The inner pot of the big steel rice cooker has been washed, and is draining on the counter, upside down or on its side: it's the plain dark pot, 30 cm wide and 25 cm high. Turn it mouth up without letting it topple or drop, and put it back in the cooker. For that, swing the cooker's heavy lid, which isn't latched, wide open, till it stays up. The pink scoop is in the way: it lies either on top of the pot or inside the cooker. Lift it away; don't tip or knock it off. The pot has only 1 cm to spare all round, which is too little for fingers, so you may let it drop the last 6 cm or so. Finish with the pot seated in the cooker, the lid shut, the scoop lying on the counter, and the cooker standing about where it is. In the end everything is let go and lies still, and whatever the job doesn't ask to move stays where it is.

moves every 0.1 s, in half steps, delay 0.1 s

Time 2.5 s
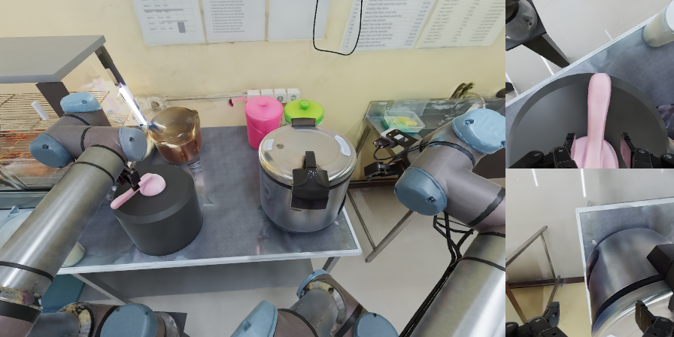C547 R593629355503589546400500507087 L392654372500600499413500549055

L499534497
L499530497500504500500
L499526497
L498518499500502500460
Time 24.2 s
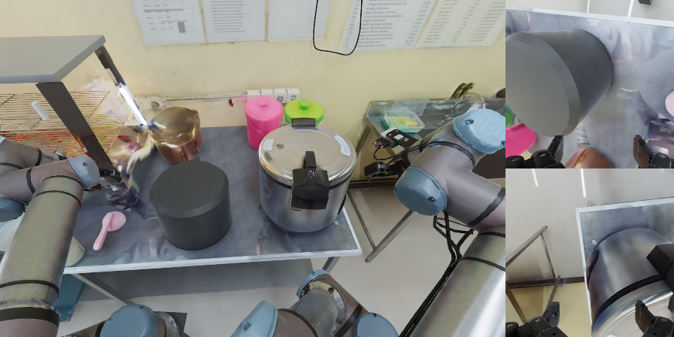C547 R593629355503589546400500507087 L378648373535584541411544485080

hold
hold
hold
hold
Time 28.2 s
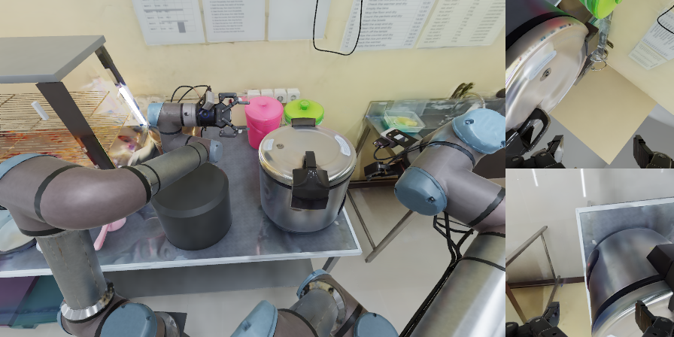C547 R593629355503589546400500507087 L499610411599509507502421561080

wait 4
R497500503
R484498513502500494500
R467494527506498487500
R442488543512498481500
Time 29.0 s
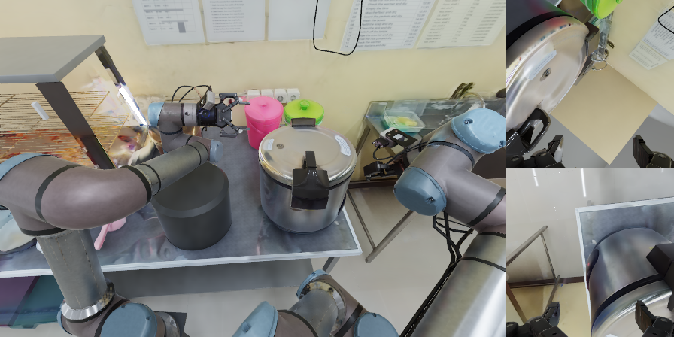C547 R593629355504588546400501506087 L499610411599509507503421561080

R415478557518498477500
R386466566530500476500
R357452569540500478500
R334438566550500485500
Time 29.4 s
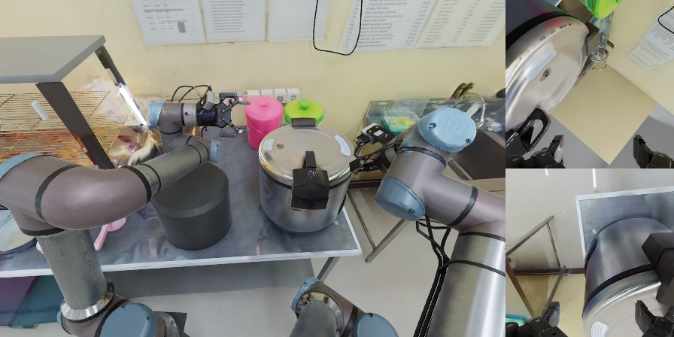C547 R584627362511584552401509506087 L499610411599509507503421562080

R318428552558500492500
R313422535560500502500
R321422516559498510500
R342430502551498513500
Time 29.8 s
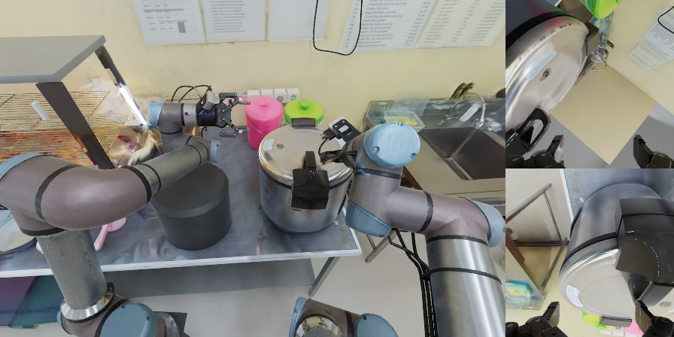C547 R563619369515570569401513509087 L499610411599509507502421561080

R378446495539498515500
R420464494526498511500
R452480495515498506500
R476490496507500503500
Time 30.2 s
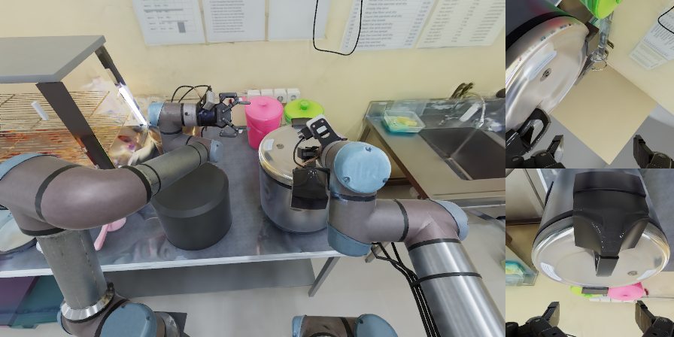C547 R548612369512558581401507509087 L499610411599509507502421562080

R490496498
R496500500
hold
hold
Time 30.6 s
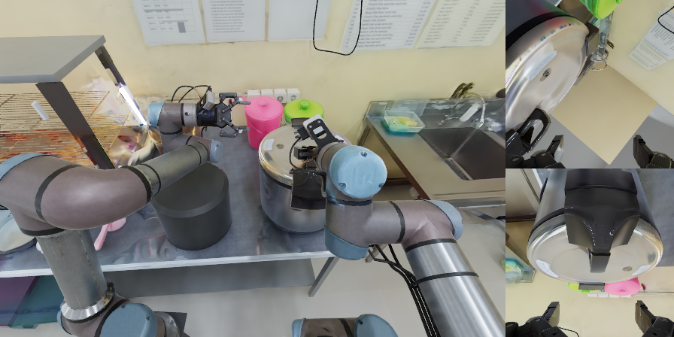C547 R545611368511556582401505509087 L499610411599509507502421562080

hold
hold
hold
R501512503500500500472
R499522506500500500472
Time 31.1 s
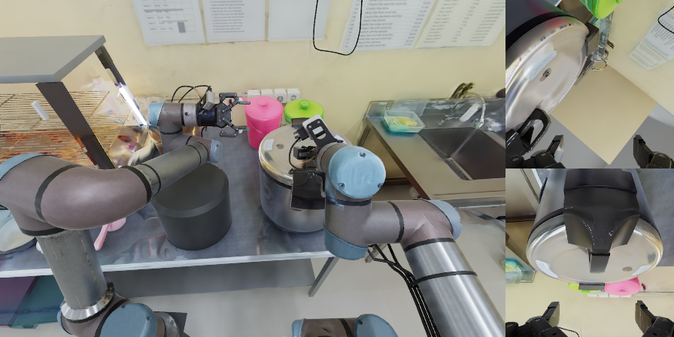C547 R545611369511556582401505510087 L499610411599509507502421561080

R500532511500500500472
R499540513
R499544513500500500484
R499544513
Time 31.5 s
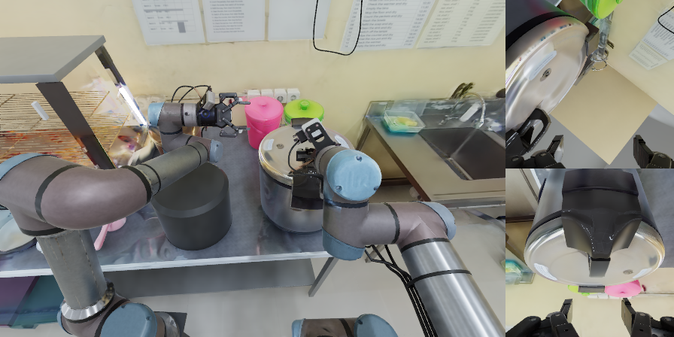C547 R545614370511556582401505510059 L499610411599509507502421561080

R499544513
R498544514
R497546516
R499546517500502500500
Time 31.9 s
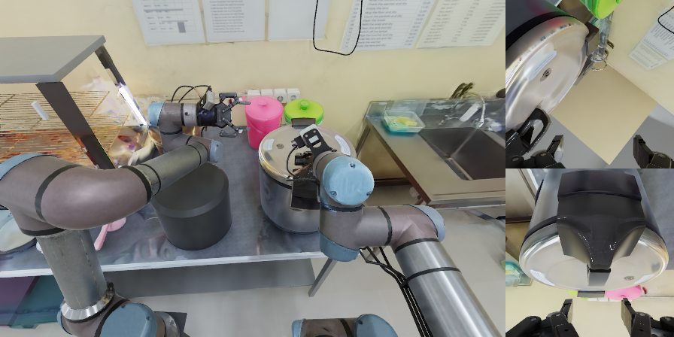C547 R545620371511556582401505510059 L499610411599509507502421561080

R499546517
R500542515
R500540520
R500538524
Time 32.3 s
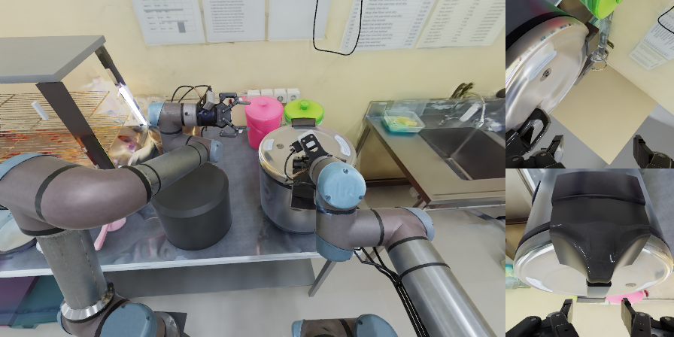C547 R545625373511556582401505510059 L499610411599509507502421561080

R503536529
R504534532
R505534535
R505532533
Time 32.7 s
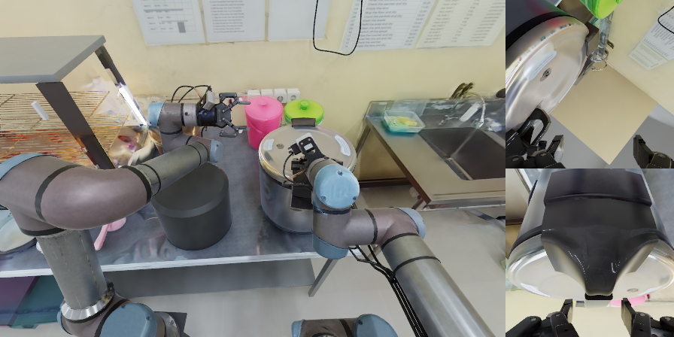C547 R545629376512556582401505511059 L499610411599509507502421561080

R502524525501500498460
R502516516501500498460
R501508509501500498460
R500504504
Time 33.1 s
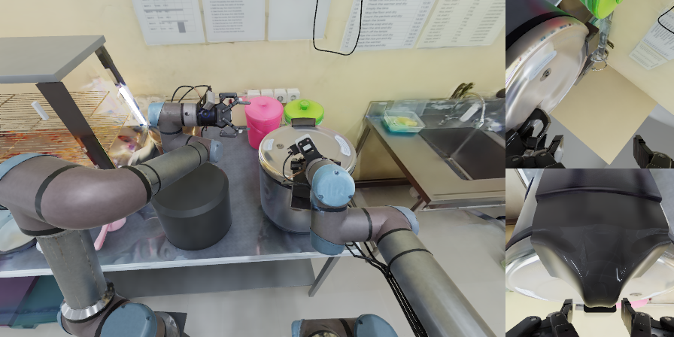C547 R546633380512556582401505511053 L499610411599509507502421561080

R501502503500500500460
R500500500500500500468
R500500500500500500471
R500500500500500500471
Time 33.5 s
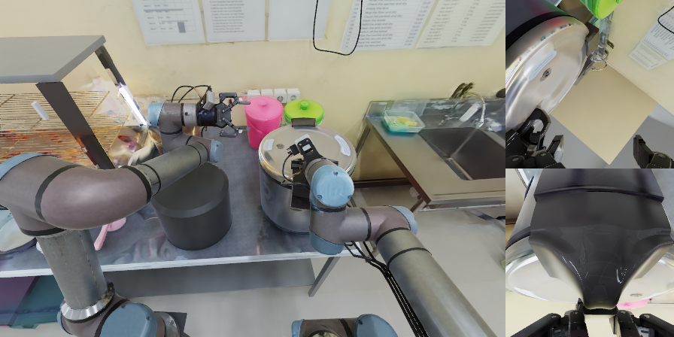C547 R546633380512555582401505511029 L499610411599509507502421561080

R500500500500500500471
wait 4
R500488504496500500490
R501478507491500501490
R500468511488502502490
R501456513486502503490
R502452516486502503490
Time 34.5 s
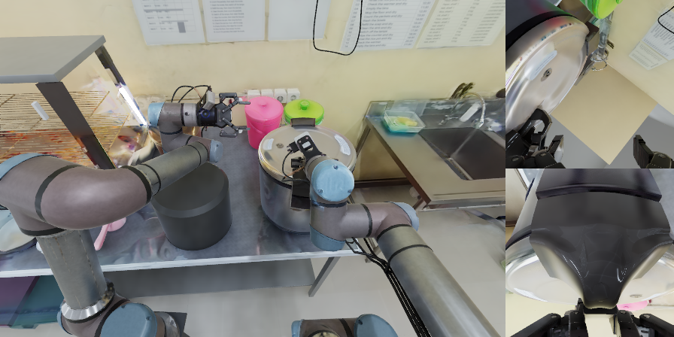C547 R545632381512558581401506510029 L499610411599509507502421561080

R502450516484502502490
R502452516484502502490
R502452516484502502490
R503452519484502502490
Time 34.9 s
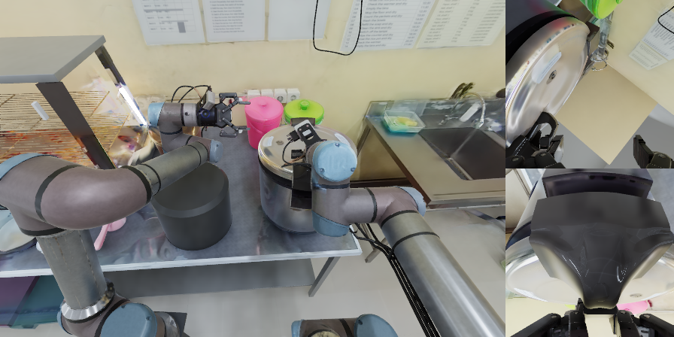C547 R545627383512563577401505511029 L499610411599509507502421561080

R503452519484502502490
R502452520484502502490
R504452521484502502490
R504452521484502502490
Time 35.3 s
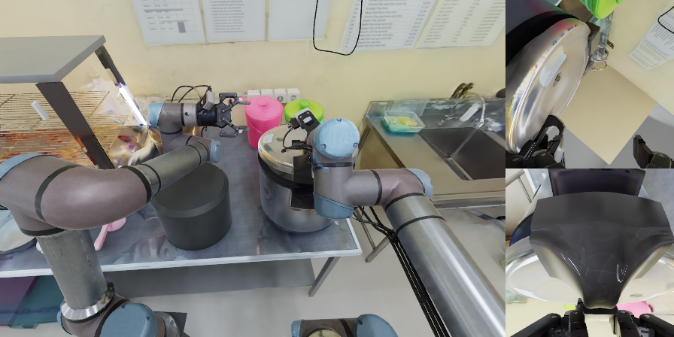C547 R545622384512568573401505511029 L499610411599509507502421561080

R504456521484502502490
R504456521484502502490
R503456523484502502490
R505456524484502502490
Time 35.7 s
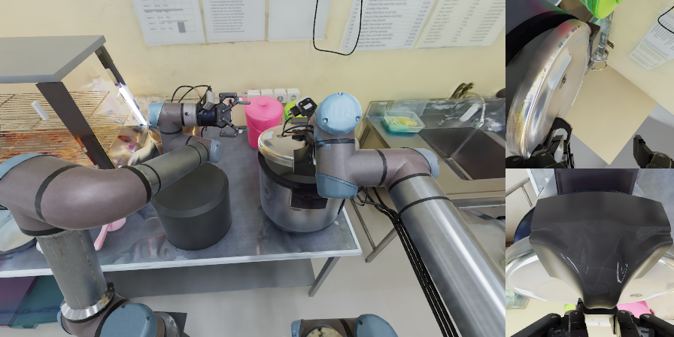C547 R545617387511573568401506511029 L499610411599509507502421561080

R504456526484502502490
R504456526483502504490
R504456526483502504490
R504460526484502502490
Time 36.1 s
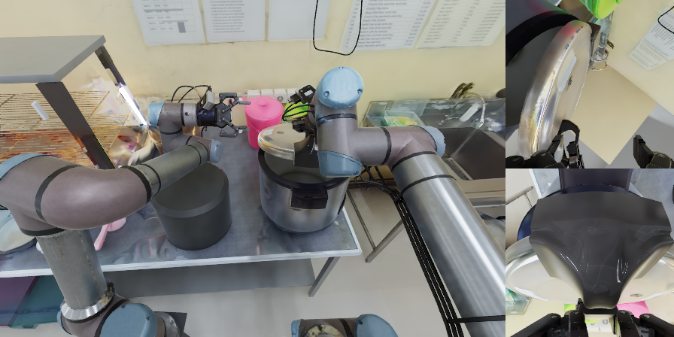C547 R545611390511578562401506511029 L499610411599509507502421561080

R504460526484502502490
R503462528484502502490
R505462528484502502490
R504462530484502502490
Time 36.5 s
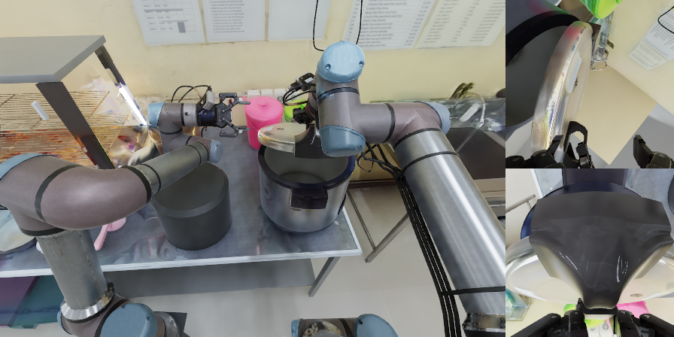C547 R545607393511581557401505511029 L499610411599509507502421561080

R504460530481502503490
R504462530481502503490
R505464528484502502490
R504464530484502502490
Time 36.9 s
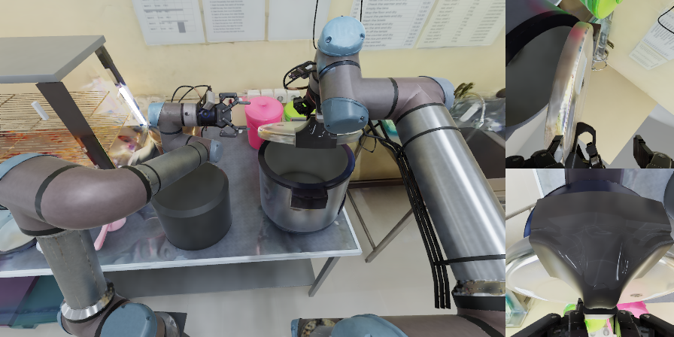C547 R545602396510585551401505511029 L499610411599509507502421561080

R504466530484502502490
R505464533484502502490
R505466535484502502490
R505466535483502504490
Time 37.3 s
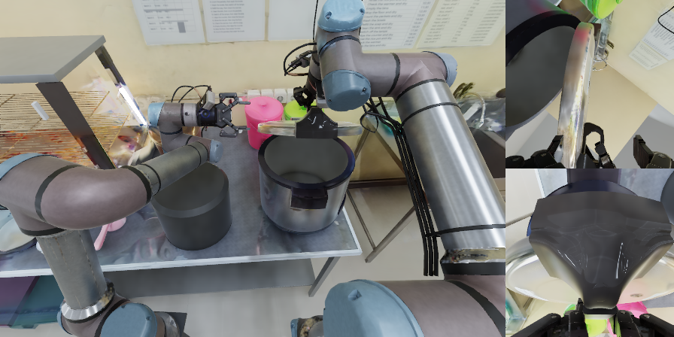C547 R546598400510589545401505511029 L499610411599509507502421561080

R505466535481502503490
R504468532484502502490
R505476524487500501490 L512504498500500500480
R504484517491500501490 L522508499500500500480
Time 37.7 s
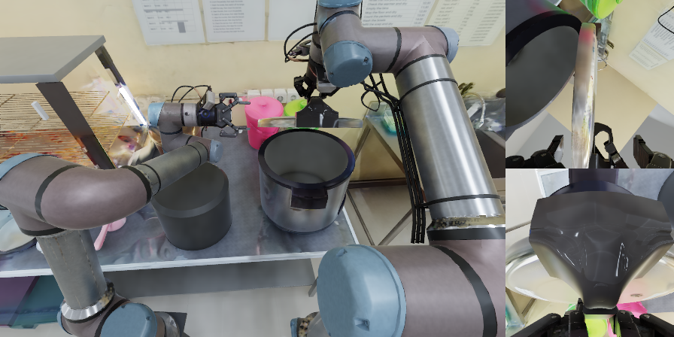C547 R546593404509592538401505511029 L499610411599509507502421561080

R502490510 L533512499501502498480
R502494505 L541516500
L545520502498502499494
L547518503
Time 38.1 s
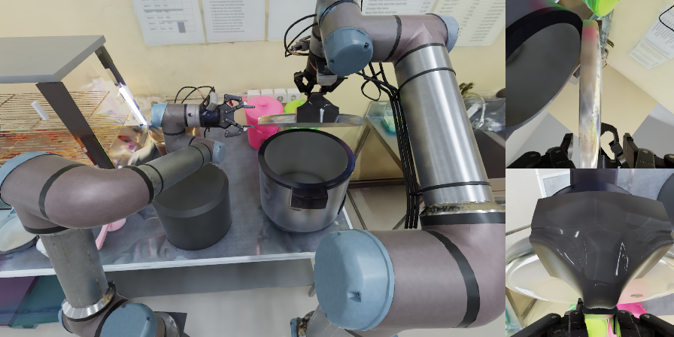C547 R546592406509593536401506511029 L502611411599508507502421561060

L548518501
L548520501
L548520501500502500500
L548520501
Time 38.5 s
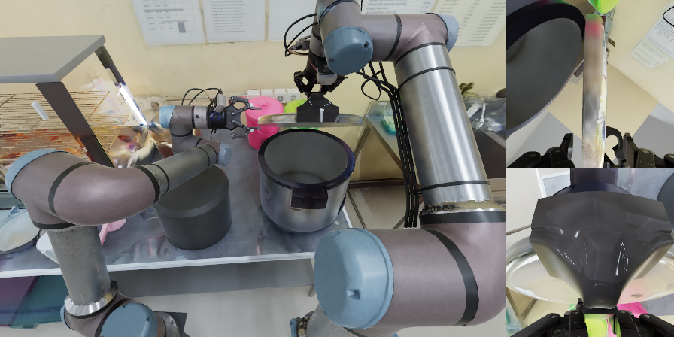C547 R546592406509593535401506511029 L508612411599508506503421561060

L537516501500502500460
L525512502500502500460
L514508502500500500460
L508506501
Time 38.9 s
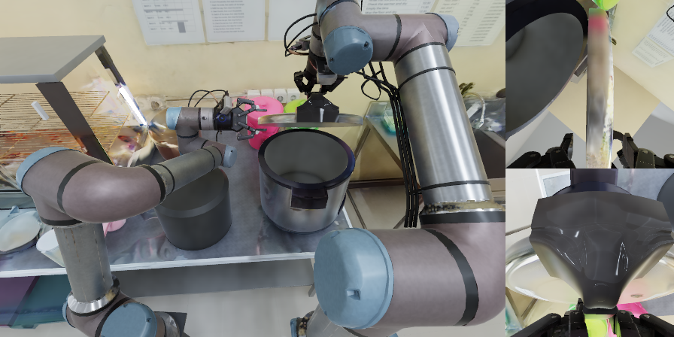C547 R546592406509593535401506511029 L512614411600508505503421561053

L506504502500500500460
L504504502500500500468
L504504502500500500472
L504504502500500500472
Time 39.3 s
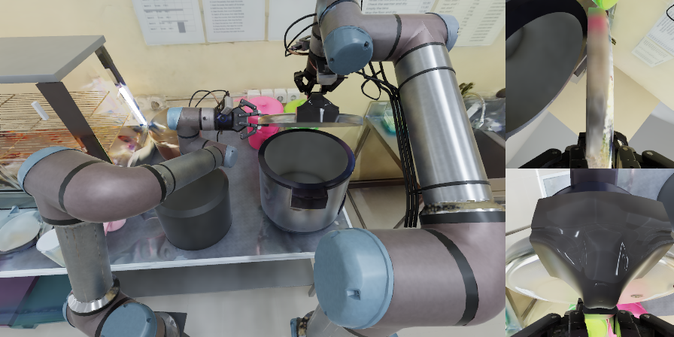C547 R546592406509593535401506511029 L512614411600508506503421561028

L504504502498500499472
L502504501
L502504501
L502504501
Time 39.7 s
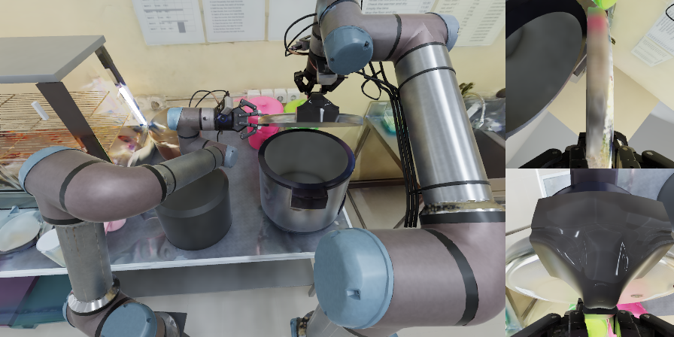C547 R546592406509593535401506511029 L513614411600507506502421561028

L502504501
L503500503
L503496508496500500490
R500500500500500500526 L503496508
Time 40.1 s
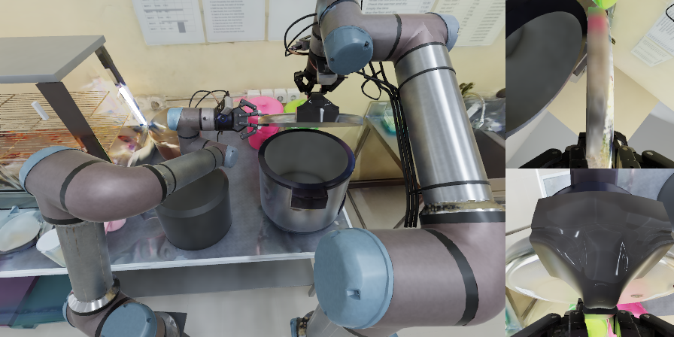C547 R546592406509593535401506511029 L513614411600507506502421561028

R500500500500500500526 L501498507
R499502497499500502526 L502500505
R499502497499500502526 L500500504
R499502497499500502523
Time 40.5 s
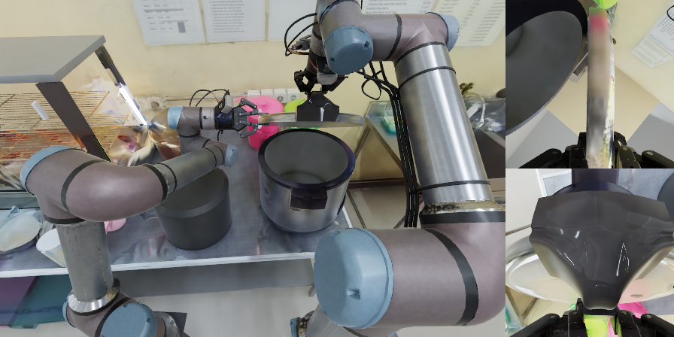C547 R546592406509593536401506511031 L513613411600507505502422562028

R501500498500500500506
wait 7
R497490492
R496482483
R495474476
R494466469
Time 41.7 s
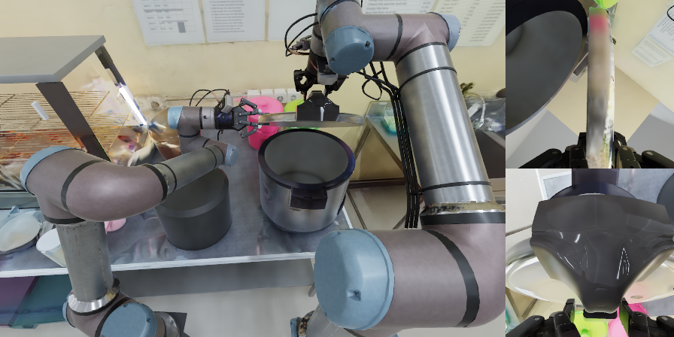C547 R546591405509593535401506511054 L513613411600507505502422562028

R495464467
R493462466
R494470473
R494474469
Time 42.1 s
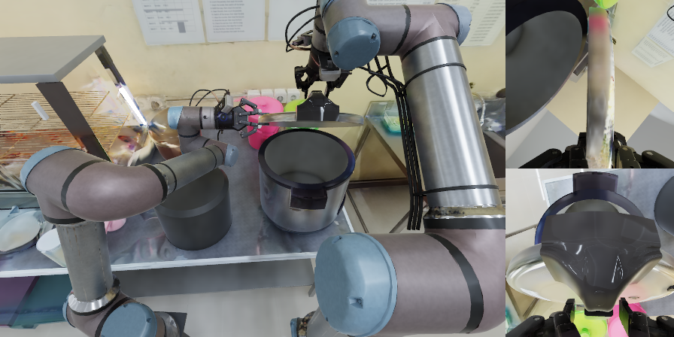C547 R546587402509593535401506511054 L513613411600507505502422562028

R493478466
R493480460
R492480457
R493480456
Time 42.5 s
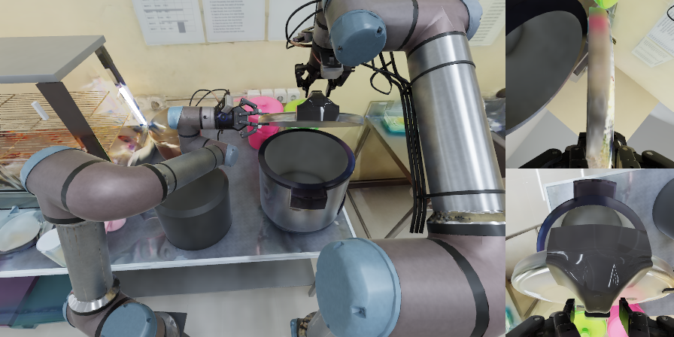C547 R545584398509593536401506511054 L513613411600507505502422562028

R494482454
R494486463
R493488460
R494492458
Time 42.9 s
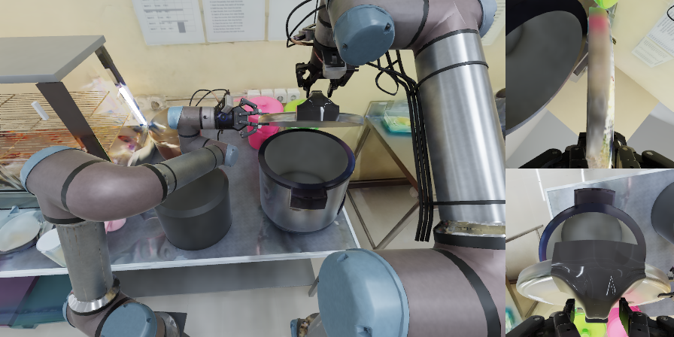C547 R544582393509593536401506511054 L513613411600507505502422562028

R493494456
R492494453
R493496451
R493496451
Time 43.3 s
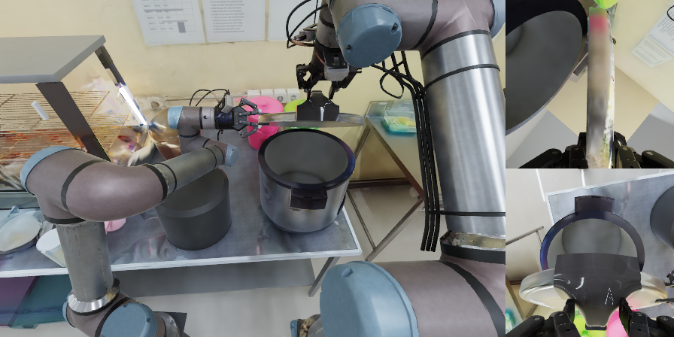C547 R544581388509593536401506511054 L513613411600507505502422562028

R493496451
R488504458499500502500 L501496509494498498518
R481514463500500504500 L500490515491498496518
R474522469 L502484520487496494518
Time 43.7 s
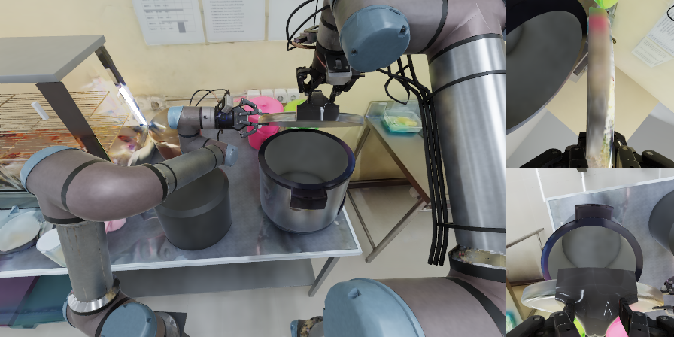C547 R543580383509593536401506511054 L513613411600507505502422562028

R470528474499500506500 L500480524485496494518
R467530475499498506500 L500476526485496494513
R466530477499498508500 L499472528485496494500
R466532477501498509500 L499470528485496494500
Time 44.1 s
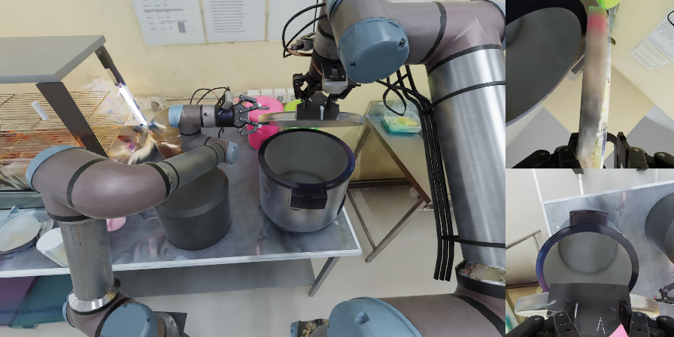C547 R540583379507593536401504511054 L513612413600505506500425567046

R466532479501498509500 L498470530485496494500
R473524482499500506500 L499478523489498495500
R473524482499500506500 L499478523489498495500
R473526482 L499480523489496495500
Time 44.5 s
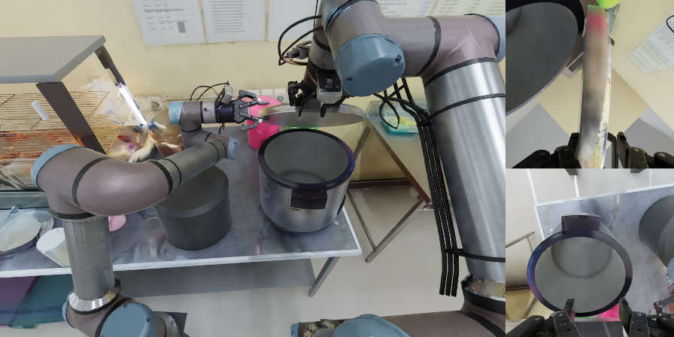C547 R536587376504593536400500510054 L514608417600503507497430571046

R469528480499498506500 L500480526487496494500
R467530479501498507500 L499478528487496494500
R466530479501498507500 L499478528485496494500
R466532479501498507500 L498478530485496494500
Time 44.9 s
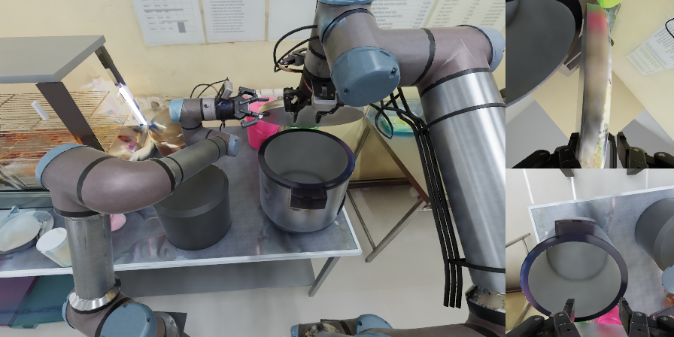C547 R533590374502593536400499509054 L514606419600501508495433574046

R466532479501498507500 L498478530485496494500
R466532479499498508500 L500478530485494494500
R473524482499500506500 L499482523489496495500
R473524482499500506500 L498482525489496495500
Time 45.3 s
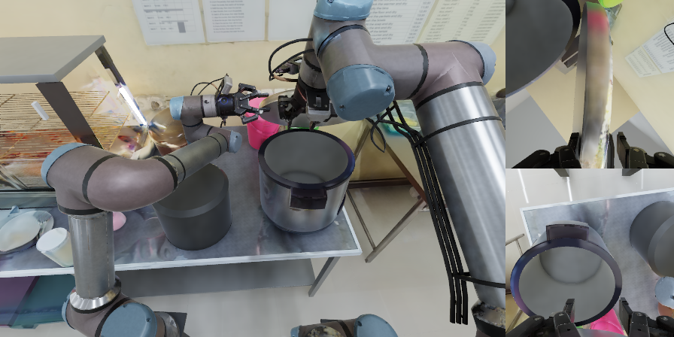C547 R530594372499593536400496509054 L514603422600499509492438578046

R473526482499500506500 L500484526489496495500
R469528480499498506500 L499482528488496497500
R467530479499498506500 L500482530486494496500
R466530479499498506500 L500482530486494496500
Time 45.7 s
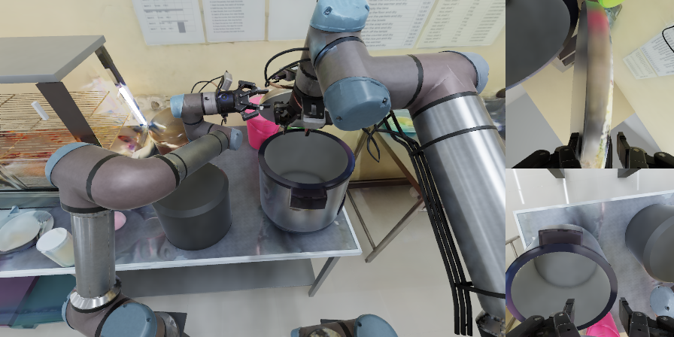C547 R526597369496593536401493508054 L514601425599498511490442581046

R466532479499498506500 L500482530485494496500
R466532479501498509500 L499482532485494496500
R466532477501500509500 L499482532485494496500
R473524482499500506500 L500486526489496495500
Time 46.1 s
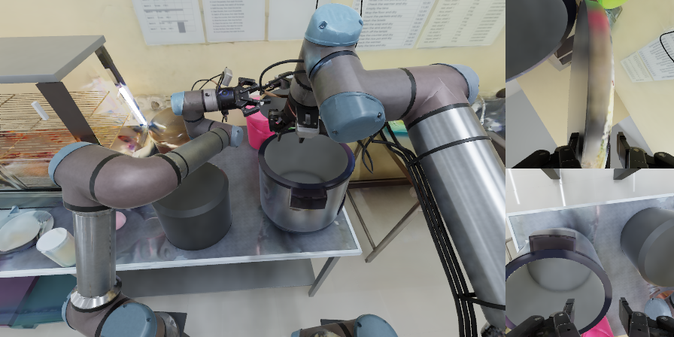C547 R522601367494593536401490507054 L514599429599497513487448584046

R473524482499500506500 L500486526489496495500
R473526482 L499488528489496495500
R469528480499498506500 L500486530488494497500
R467530479499498506500 L499486532486494496500
